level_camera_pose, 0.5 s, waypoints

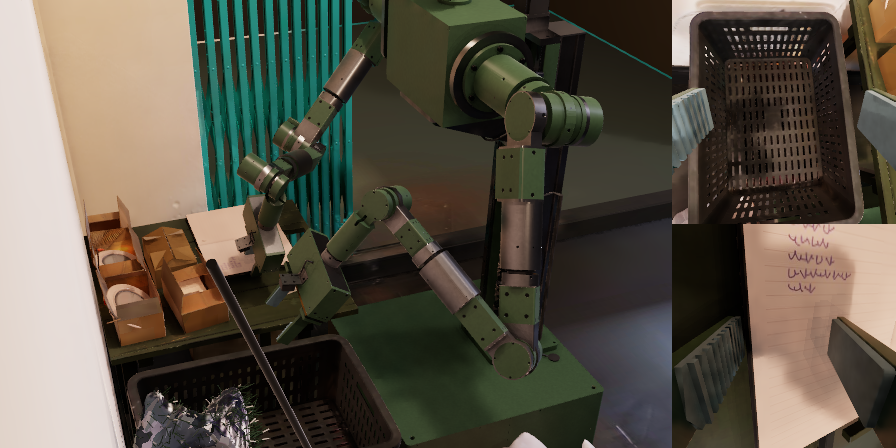R -185 1097 1653, -25 88 39, -30 -46 84, 50. L -99 955 1255, -59 81 -2, -27 -17 95, 86. Base. Camera 1128, 0 52 86, 100 0 0
R454774663475588539470454584050 L475739564441581498473483595086 B500500500

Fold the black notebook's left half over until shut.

R453771665471588537470455584050
